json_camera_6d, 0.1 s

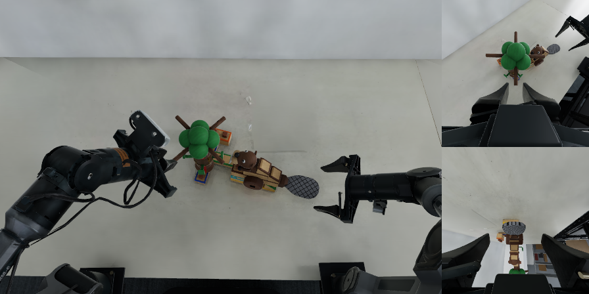R 256 104 774, -66 12 74, -29 87 -40, 99. L -113 26 644, 44 -2 90, 67 67 -31, 25. Camera 849, 0 -42 -91
{"right": {"position": [0.256, 0.104, 0.774], "rotation": [0.693, 0.481, 0.537, -0.291, 0.869, -0.401], "gripper": 0.099}, "left": {"position": [-0.113, 0.026, 0.644], "rotation": [0.599, -0.739, -0.310, 0.672, 0.674, -0.307], "gripper": 0.025}}

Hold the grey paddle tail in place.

{"right": {"position": [0.246, 0.102, 0.782], "rotation": [0.682, 0.475, 0.557, -0.285, 0.873, -0.396], "gripper": 0.099}, "left": {"position": [-0.112, 0.026, 0.644], "rotation": [0.598, -0.739, -0.310, 0.673, 0.674, -0.306], "gripper": 0.025}}
